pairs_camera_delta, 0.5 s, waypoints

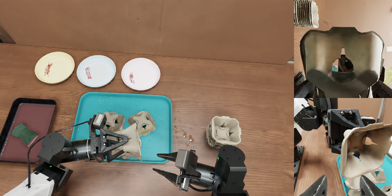R 33 177 575, -94 -19 28, 30 -86 42, 37. L -63 132 612, 99 -13 6, -1 -49 -87, 62. Camera 847, 2 -47 -88

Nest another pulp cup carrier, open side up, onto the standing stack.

R: position x=-44 y=-11 z=+14 rotation rx=-3.3 ry=-1.8 rz=-1.1 grip=+1 | L: position x=-1 y=+3 z=+0 rotation rx=-0.5 ry=+0.1 rz=-0.2 grip=-41
